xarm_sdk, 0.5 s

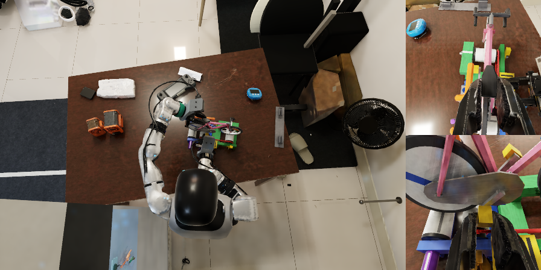R 317 -13 81, 95 -5 -32, -12 -97 -21, 14. L 354 -2 199, -10 -80 -59, -99 13 -2, 18. Camera 1 -12 1078, 31 2 -95, 1 -100 -1
right.set_servo_cartesian([317.2, -13.1, 80.6, -146.4, -67.6, -38.7])
right.set_gripper_position(149)
left.set_servo_cartesian([354.1, -1.7, 199.1, -178.1, -53.9, -99.2])
left.set_gripper_position(194)

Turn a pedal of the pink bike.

right.set_servo_cartesian([320.7, -9.9, 104.5, -144.3, -68.9, -41.7])
right.set_gripper_position(0)
left.set_servo_cartesian([352.1, 0.1, 186.4, -180.5, -52.1, -97.3])
left.set_gripper_position(0)
